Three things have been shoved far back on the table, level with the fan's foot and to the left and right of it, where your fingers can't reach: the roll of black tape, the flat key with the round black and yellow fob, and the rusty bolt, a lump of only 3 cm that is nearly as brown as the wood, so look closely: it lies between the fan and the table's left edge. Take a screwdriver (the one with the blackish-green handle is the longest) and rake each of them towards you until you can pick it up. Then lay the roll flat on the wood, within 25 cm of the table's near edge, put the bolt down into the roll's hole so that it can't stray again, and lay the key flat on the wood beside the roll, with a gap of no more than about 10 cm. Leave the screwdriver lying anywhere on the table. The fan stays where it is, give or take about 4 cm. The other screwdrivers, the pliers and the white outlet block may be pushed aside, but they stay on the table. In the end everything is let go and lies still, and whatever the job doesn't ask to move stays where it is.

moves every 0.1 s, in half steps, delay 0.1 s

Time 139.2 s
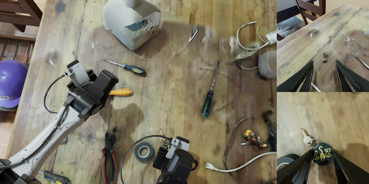C577 R537682234517588544593501463051 L453673305454562563581501558057

R525478534526504489500
R524482532522504490500
R523486528520504491500
R520490527518504491500
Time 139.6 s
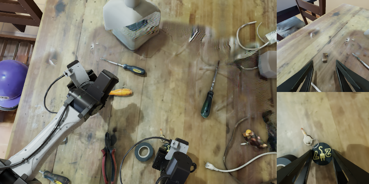C577 R538683235519586548593501463051 L453673305454562563581501558057

R520494525516502492500
R518496521514502493500
R518492519512502493500
R516492515511502496500
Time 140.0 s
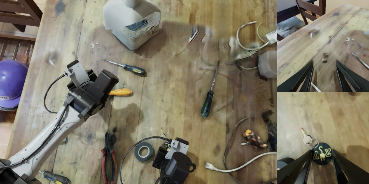C577 R538684236520584550593500463051 L453673305454562563581501558057

R516492514509502497518
R514492514509502497518
R514492514509502497512
R511492513509502497500
